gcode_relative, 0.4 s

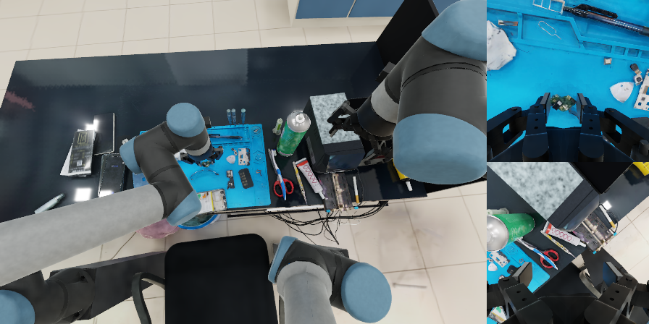R 320 -398 289, -4 0 -100, -67 -74 3, 85. L 386 -25 43, -1 1 -100, 12 -99 -1, 32. Camera 138 -138 755, 31 -2 -95, -7 -100 0

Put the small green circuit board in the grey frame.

T2 G91 G1 X-0.8 Y-0.2 Z-0.5 A0.0 B0.0 C0.0 S0.0
